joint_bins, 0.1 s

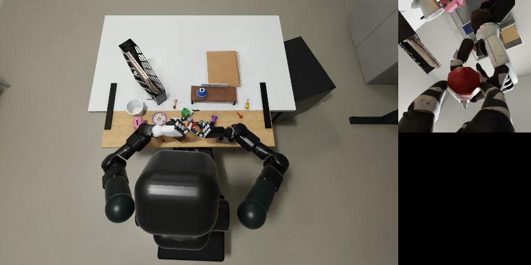R joints -44 -38 55 -1 -101 8 -57, 368 -4 228, 32 94 7, -83 24 50, 42, tips 9 41 211, 15 96 203, -3 55 138, -25 64 135, -47 75 135. L joints -35 31 -35 -7 124 9 54, 386 12 253, 55 -83 -7, -69 -50 52, 25, tips 7 53 191, 17 131 185, 25 88 133, 47 96 126, 69 107 120. Camera 31 -35 1120, 32 0 -95, 4 -100 1

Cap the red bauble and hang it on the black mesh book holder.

129 128 129 128 127 128 127 0 128 128 128 128 128 128 128 128 128 128 128 128 128 128 128 128 128 130 127 128 129 126 0 128 128 128 128 128 128 128 128 128 128 128 128 128 128 128
